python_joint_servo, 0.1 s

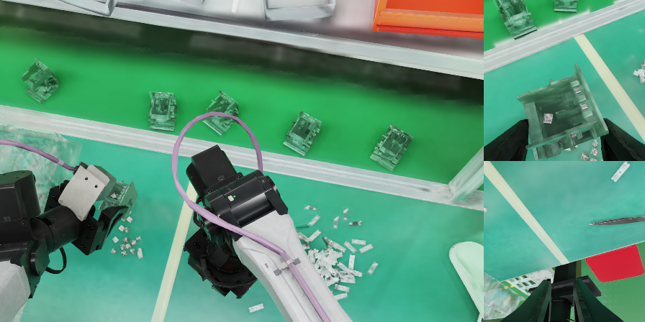R joints 40 116 106 -82 -18 69, 261 54 162, -21 22 -95, -49 -86 -9, 16. L joints 19 85 41 -7 34 33, 363 254 110, 68 -36 -64, -46 -89 2, 50. Camera 101 -20 948, 41 8 -91, 19 -98 0
right.servo_j([0.699, 2.022, 1.858, -1.427, -0.306, 1.198])
right.gripper.move(0.016)
left.servo_j([0.334, 1.491, 0.721, -0.118, 0.601, 0.578])
left.gripper.move(0.050)

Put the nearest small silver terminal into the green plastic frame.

right.servo_j([0.694, 1.998, 1.856, -1.428, -0.310, 1.184])
right.gripper.move(0.015)
left.servo_j([0.317, 1.608, 0.824, -0.043, 0.524, 0.488])
left.gripper.move(0.045)
